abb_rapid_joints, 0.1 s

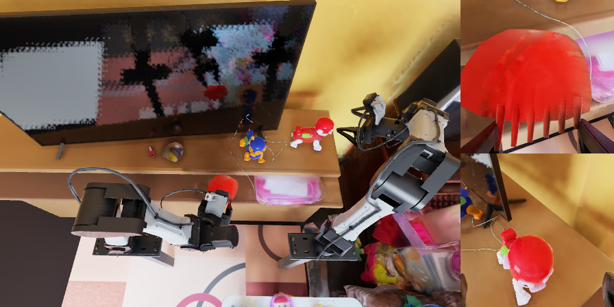R joints -36 103 81 -65 -62 -85, 360 -389 342, 54 69 -47, 78 -62 -2, 98. L joints -90 101 32 5 -54 -60, 136 18 172, 80 -26 -53, -30 -95 3, 56. Camera -128 -8 1015, 47 0 -88, 2 -100 1
T_ROB_R: MoveAbsJ [-36.3,102.8,80.9,-64.8,-61.9,-85.2], vmax, fine, tool0;
T_ROB_R: g_MoveTo 97.9;
T_ROB_L: MoveAbsJ [-90.0,100.7,32.2,4.9,-53.7,-59.8], vmax, fine, tool0;
T_ROB_L: g_MoveTo 56.2;

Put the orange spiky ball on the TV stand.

T_ROB_R: g_MoveTo 98.2;
T_ROB_L: MoveAbsJ [-81.3,93.9,27.5,10.2,-49.5,-47.7], vmax, fine, tool0;
T_ROB_L: g_MoveTo 51.9;
